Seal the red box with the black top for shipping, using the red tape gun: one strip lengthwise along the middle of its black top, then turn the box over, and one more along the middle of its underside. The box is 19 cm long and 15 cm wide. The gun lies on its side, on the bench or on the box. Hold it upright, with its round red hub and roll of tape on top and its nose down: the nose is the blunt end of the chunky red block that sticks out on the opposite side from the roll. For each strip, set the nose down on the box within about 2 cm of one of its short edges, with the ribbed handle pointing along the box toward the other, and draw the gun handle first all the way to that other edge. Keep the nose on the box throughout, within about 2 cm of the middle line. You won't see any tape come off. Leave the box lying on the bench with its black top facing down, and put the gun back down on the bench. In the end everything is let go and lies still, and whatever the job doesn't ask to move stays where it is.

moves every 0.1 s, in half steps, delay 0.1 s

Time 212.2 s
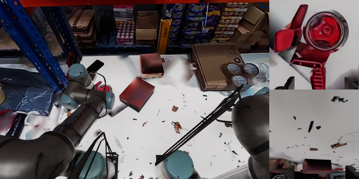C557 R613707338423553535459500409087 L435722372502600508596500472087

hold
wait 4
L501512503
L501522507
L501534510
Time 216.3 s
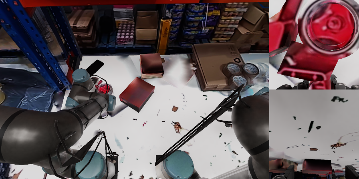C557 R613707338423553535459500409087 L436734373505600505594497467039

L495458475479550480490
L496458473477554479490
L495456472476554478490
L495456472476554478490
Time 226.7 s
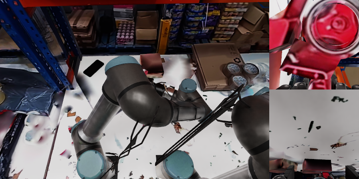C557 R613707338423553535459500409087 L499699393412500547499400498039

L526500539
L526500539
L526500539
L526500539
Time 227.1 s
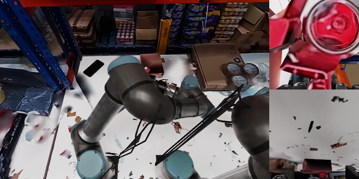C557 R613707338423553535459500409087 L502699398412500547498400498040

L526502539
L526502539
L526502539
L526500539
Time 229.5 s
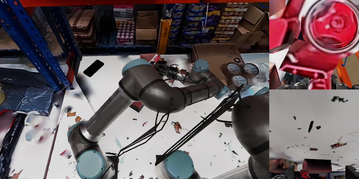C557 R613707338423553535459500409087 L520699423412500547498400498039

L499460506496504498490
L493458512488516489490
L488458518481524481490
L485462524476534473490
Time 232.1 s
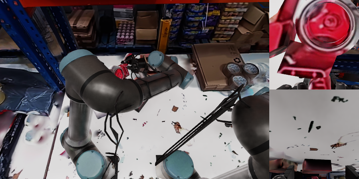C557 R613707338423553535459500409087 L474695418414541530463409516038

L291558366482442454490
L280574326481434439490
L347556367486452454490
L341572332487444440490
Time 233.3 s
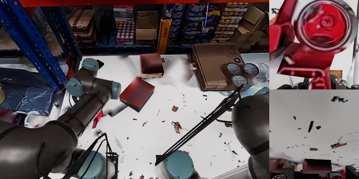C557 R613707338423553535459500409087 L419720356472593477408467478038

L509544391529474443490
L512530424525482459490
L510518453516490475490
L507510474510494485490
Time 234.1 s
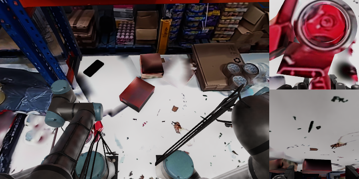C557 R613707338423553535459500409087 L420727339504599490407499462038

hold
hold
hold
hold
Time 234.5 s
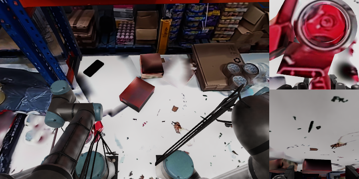C557 R613707338423553535459500409087 L420727339504599490407500462038

hold
L500510500497502501490
L500518500496504500490
L500528500494506499490
L500534500492508498490
L500534500491508495490
L501534498491508495490
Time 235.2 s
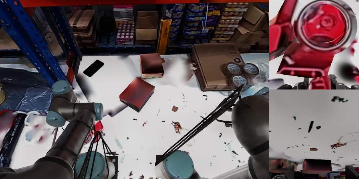C557 R613707338423553535459500409087 L420730339504599488406500465038

L501530498493508496490
L500526500493508496490
L500522500495506497490
L500520500495504497490
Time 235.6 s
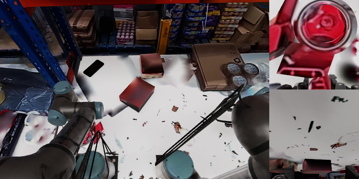C557 R613707338423553535459500409087 L420734339506599484405500468038

L499516502
L499514502498504499490
L499508502498502499540
L501504503500502500540
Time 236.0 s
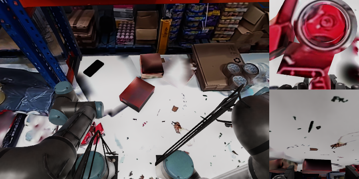C557 R613707338423553535459500409087 L420736339506598482405501469038

L500502500500500500540
L500500500500500500540
L500500500500500500540
L500500500500500500528
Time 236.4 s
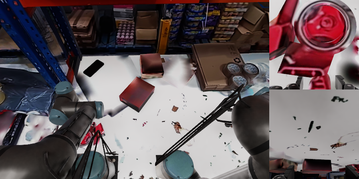C557 R613707338423553535459500409087 L420737339506598482405501470067

L500500500500500500513
L500500500500500500510
hold
hold
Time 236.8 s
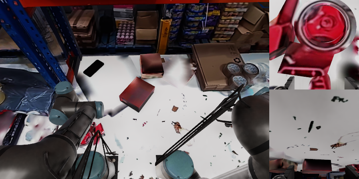C557 R613707338423553535459500409087 L420737339506598482405501470087

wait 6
L499490502
L500480504
L499468506
L497460510
L497456510
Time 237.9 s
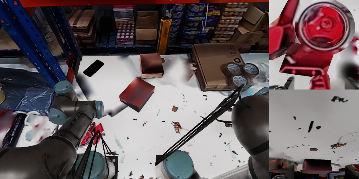C557 R613707338423553535459500409087 L420735339506598482405501470087

L497456510
L496454507
L496454507
L497454505
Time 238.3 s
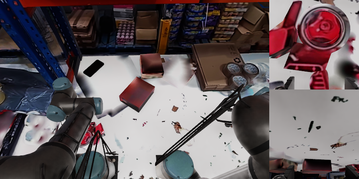C557 R613707338423553535459500409087 L420730340507598482405501470087

L498454504
L499454502
L499452502
L499452502
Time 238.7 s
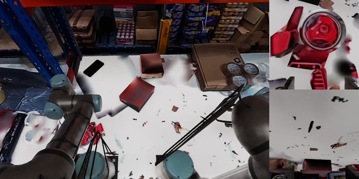C557 R613707338423553535459500409087 L420725341507598482405501470087

L499452502
L499464502
L499474502
L500484500
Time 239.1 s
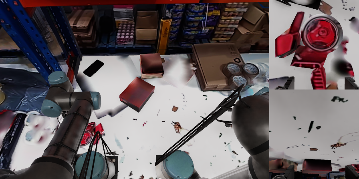C557 R613707338423553535459500409087 L420720341507598482405501470087

L500492500
L500494500
L499496502
hold
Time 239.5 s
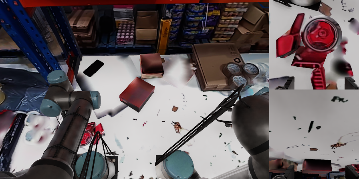C557 R613707338423553535459500409087 L420718341507598482405501470087

hold
hold
hold
hold
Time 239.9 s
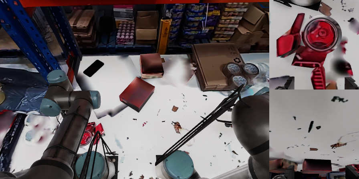C557 R613707338423553535459500409087 L420718341506598482405501470087

hold
hold
hold
hold
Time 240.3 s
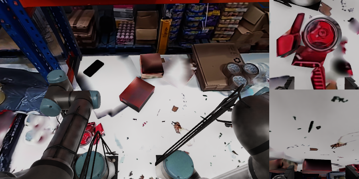C557 R613707338423553535459500409087 L420718341506598482405501470087

hold
hold
hold
hold
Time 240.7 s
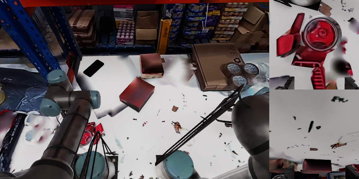C557 R613707338423553535459500409087 L420718341506598482405501470087

hold
hold
hold
hold
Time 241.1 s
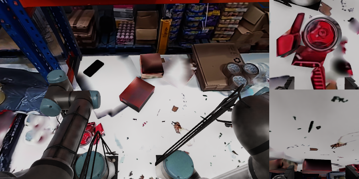C557 R613707338423553535459500409087 L420718341506598482405501470087

done
